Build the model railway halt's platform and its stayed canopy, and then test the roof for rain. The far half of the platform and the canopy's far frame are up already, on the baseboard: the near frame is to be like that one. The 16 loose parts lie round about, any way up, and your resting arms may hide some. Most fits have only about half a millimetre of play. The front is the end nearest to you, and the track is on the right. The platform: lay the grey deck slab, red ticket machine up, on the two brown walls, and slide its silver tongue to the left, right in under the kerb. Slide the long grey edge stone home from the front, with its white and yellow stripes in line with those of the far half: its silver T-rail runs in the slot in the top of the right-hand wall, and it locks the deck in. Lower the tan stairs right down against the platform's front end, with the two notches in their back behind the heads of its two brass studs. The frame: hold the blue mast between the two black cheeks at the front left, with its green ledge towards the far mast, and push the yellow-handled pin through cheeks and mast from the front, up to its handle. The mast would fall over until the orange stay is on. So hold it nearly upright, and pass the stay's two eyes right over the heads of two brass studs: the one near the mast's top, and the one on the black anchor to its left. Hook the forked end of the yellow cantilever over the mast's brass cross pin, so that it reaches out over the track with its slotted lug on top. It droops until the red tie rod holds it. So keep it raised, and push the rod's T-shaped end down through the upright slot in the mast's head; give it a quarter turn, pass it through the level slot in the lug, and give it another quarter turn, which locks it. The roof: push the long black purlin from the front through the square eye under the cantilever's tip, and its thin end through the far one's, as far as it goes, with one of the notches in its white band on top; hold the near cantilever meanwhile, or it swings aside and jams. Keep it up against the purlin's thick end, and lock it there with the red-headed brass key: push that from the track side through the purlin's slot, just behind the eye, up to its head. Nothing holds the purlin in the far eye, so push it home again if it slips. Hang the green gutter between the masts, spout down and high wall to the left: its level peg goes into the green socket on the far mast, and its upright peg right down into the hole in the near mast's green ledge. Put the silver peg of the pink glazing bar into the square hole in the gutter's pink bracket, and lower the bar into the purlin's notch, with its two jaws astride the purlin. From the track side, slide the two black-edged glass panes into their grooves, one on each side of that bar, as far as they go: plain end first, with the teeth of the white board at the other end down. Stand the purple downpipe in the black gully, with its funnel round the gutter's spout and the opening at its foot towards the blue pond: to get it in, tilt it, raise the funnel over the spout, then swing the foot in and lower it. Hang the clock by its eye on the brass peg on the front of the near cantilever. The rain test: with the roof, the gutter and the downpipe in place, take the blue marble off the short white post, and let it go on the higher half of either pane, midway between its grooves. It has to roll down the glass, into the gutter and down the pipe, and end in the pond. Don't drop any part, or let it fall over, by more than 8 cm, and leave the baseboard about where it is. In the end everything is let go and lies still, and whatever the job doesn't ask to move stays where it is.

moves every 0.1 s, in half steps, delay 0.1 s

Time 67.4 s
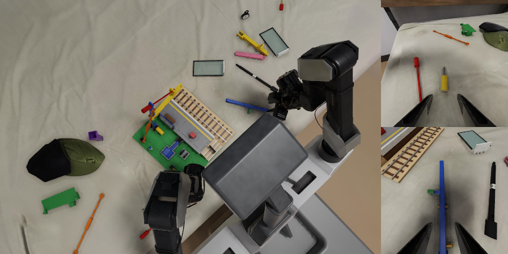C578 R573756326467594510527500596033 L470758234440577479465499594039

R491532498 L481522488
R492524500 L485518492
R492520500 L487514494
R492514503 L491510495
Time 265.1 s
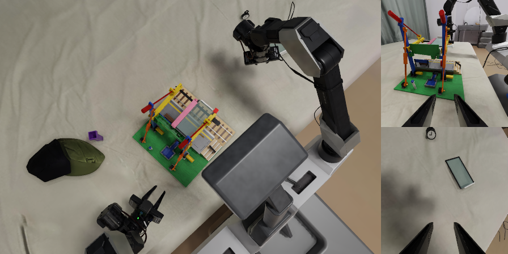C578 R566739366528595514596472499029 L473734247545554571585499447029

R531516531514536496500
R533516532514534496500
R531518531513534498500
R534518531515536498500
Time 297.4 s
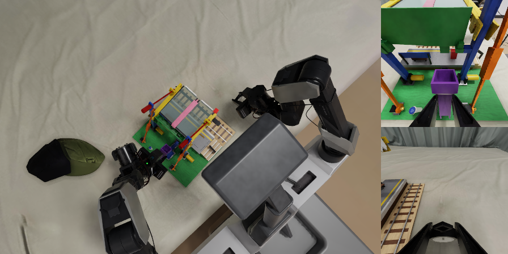C578 R539743330451572549570499572033 L474747278541580545574500433019

R466464451506492511490 L518506527
R463464434503488511490 L526506534
R470468459503492511490 L517504520
R471470458503492511490 L508502510
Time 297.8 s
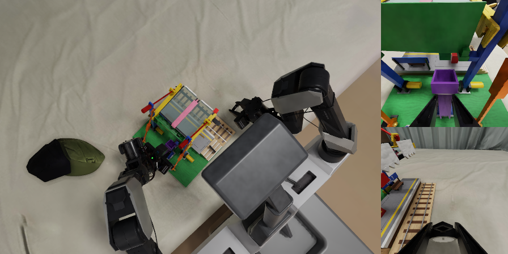C578 R536740320447571546565499576033 L478749283541580545574500433019

R469470448505492510490
R460468431502488510490 L497498503
R469474456500492508490 L497498503
R464472459501492511490 L497498503
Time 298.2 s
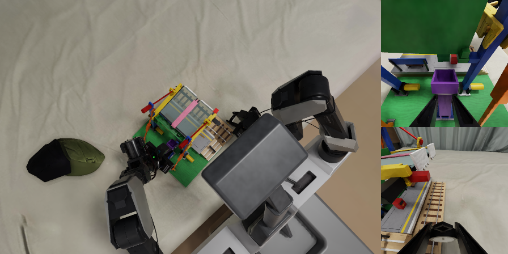C578 R532739309444570543560499580033 L478749283541580545574500433019

R461470451502492510490
R453468433502488510490
R464472457501494511490
R461472460501494511490
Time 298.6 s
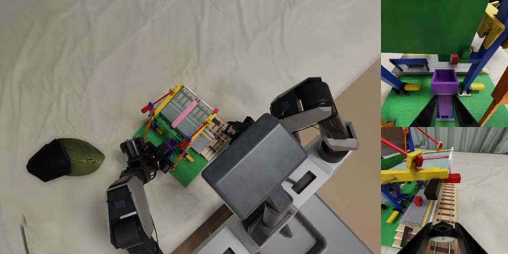C578 R527736299440569540555499584033 L478749283540580545574500433019

R452470454502492510490
R443468441501488511490
R460474461499494510490
R460476472499494510490
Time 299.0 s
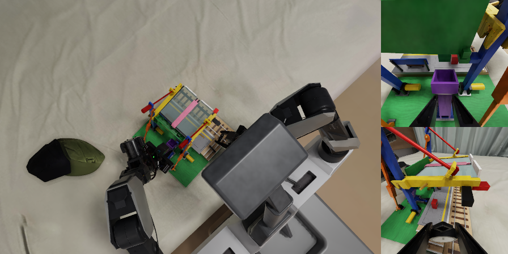C578 R521734290436568537549499587033 L478749283540580545574500433019

R453476477502494510490
R451476477502494510490
R461480481500496508490
R470480489499498507490
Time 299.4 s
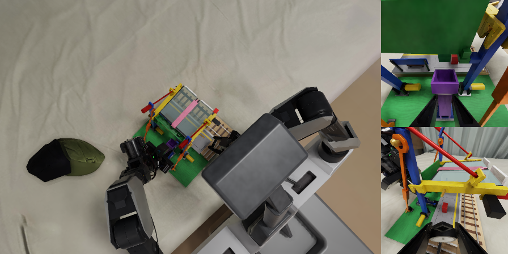C578 R515733286434566535545499589033 L478749283540580545574500433019

R475484501499500507490
R475486510499502510490
R477488514499504510490
R474484517499504510490
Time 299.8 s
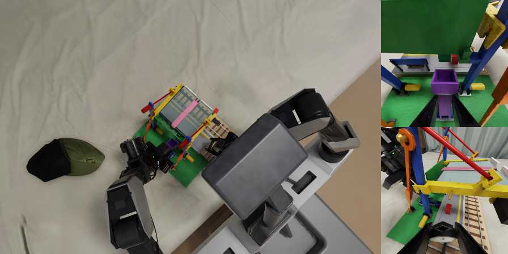C578 R513734286434567534544498590033 L478749283540580545574500433019

R473482518499504510490
R473482518499504510490
R477482514499504510490
R482480511499504510490
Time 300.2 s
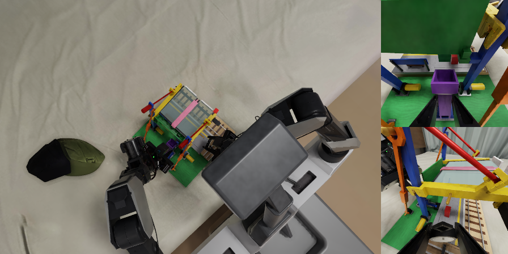C578 R511735288434567534544498590033 L478749283540580545574500433019

R485478508499504510490
R483478507499504510490
R483476507499504510490
R485476508499504510490
R489482506499504507490
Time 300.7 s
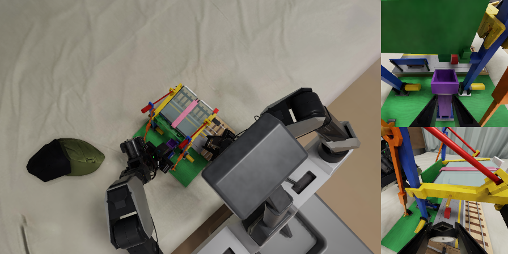C578 R510735288433566534544499590033 L478749283540580545574500433019

R493488505
R496492502
R499496501
hold
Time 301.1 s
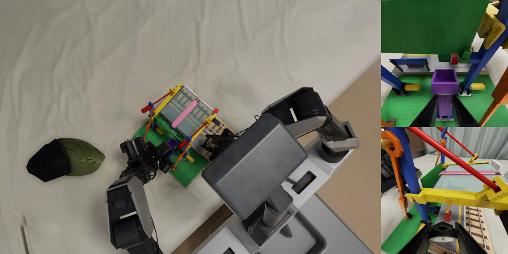C578 R509733289432565534545500589033 L478749283540580545574500433019

hold
L509500508
L517498518
L524498524
L525500523
